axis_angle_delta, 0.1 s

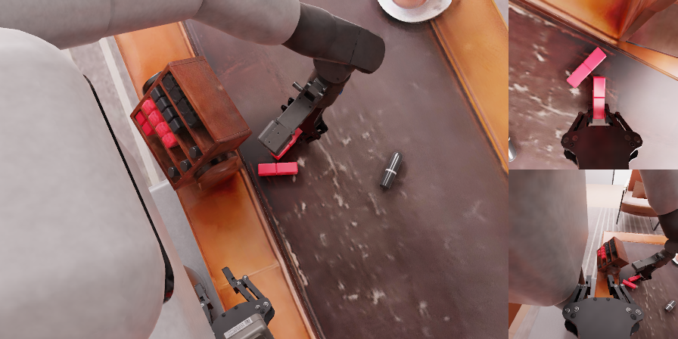R 105 -41 371, -10 90 -42, 99 11 0, 30. L 336 168 13, -29 -11 -95, -38 92 1, 19. Camera 141 -73 1124, 9 19 -98, 91 -42 0

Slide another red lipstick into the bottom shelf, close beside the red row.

right position: 0.0 0.0 0.0; rotation: -0.92 0.01 0.38 0.1; gripper: 3.1
left position: 0.0 0.0 0.0; rotation: -0.83 0.49 -0.26 0.1; gripper: 0.0
